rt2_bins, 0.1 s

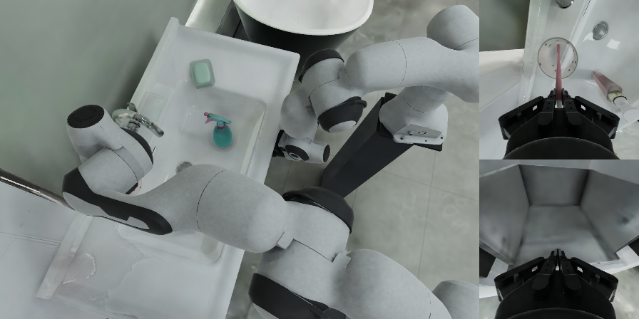R 442 -247 -351, 77 -14 -62, -15 -99 4, 1. L 764 205 108, 5 26 -96, -92 -35 -15, 11. Camera 380 313 963, 10 -33 -94, -96 -28 0

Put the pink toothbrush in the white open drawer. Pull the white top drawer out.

0 128 128 126 128 128 128 254 128 128 130 128 128 128 255
